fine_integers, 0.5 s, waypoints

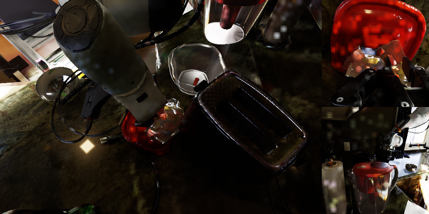R 508 -133 63, 8 25 -97, -53 83 16, 25. Camera 687 -307 568, -30 34 -89, 75 66 0
50772,-13280,6306,-8164,28607,3222,2494

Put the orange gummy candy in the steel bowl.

51650,-13223,3505,-8331,28698,3232,2420
